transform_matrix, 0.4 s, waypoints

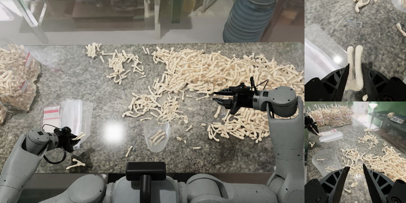R 398 -294 371, 38 75 -54, 89 -45 0, 32. L 286 372 131, 32 -34 -88, -74 -68 0, 26. Camera -23 -37 1195, 44 2 -90, 0 -100 -2
right matrix: 0.242 0.893 0.378 0.398 0.480 -0.449 0.754 -0.294 0.843 -0.001 -0.537 0.371; gripper: 0.032
left matrix: 0.596 -0.737 0.320 0.286 -0.651 -0.676 -0.345 0.372 0.470 -0.003 -0.883 0.131; gripper: 0.026

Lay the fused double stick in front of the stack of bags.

right matrix: 0.242 0.893 0.378 0.398 0.480 -0.449 0.753 -0.294 0.843 -0.001 -0.538 0.371; gripper: 0.033
left matrix: 0.466 -0.848 0.252 0.205 -0.750 -0.529 -0.397 0.470 0.470 -0.004 -0.883 0.058; gripper: 0.024
